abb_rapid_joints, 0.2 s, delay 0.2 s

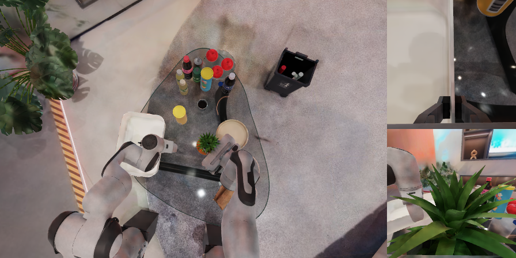R joints 16 18 -9 -126 108 127 -96, 598 -76 206, 46 80 -38, 86 -50 -1, 44. L joints 7 28 -12 -126 13 153 27, 547 190 61, 0 0 -100, 5 -100 0, 5. Camera 499 -32 1234, 16 5 -99, 19 -98 -2
T_ROB_R: MoveAbsJ [15.8,18.1,-9.0,-125.7,108.0,127.3,-96.0], vmax, fine, tool0;
T_ROB_R: g_MoveTo 44.4;
T_ROB_L: MoveAbsJ [7.3,28.1,-12.1,-126.2,12.9,152.8,27.0], vmax, fine, tool0;
T_ROB_L: g_MoveTo 4.7;

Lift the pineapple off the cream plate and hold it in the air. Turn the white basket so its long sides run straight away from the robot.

T_ROB_R: MoveAbsJ [16.3,17.2,-8.6,-126.7,108.9,127.9,-96.6], vmax, fine, tool0;
T_ROB_R: g_MoveTo 0.0;
T_ROB_L: MoveAbsJ [7.8,27.4,-12.7,-127.6,13.5,153.4,29.4], vmax, fine, tool0;
T_ROB_L: g_MoveTo 0.0;
